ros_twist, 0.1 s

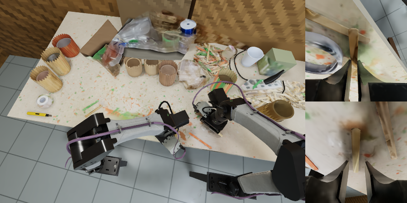R 246 -234 18, 1 0 -100, 83 -56 1, 29. L 196 59 23, 0 0 -100, -77 64 0, 10. Camera 38 53 747, 39 6 -92, 15 -99 0

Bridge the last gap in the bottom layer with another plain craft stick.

right_twist: {linear: {x: 0.000, y: 0.000, z: 0.000}, angular: {x: 0.00, y: 0.00, z: 0.00}}
right_gripper: {position: 0.030}
left_twist: {linear: {x: 0.000, y: 0.000, z: 0.000}, angular: {x: 0.00, y: 0.00, z: 0.00}}
left_gripper: {position: 0.000}
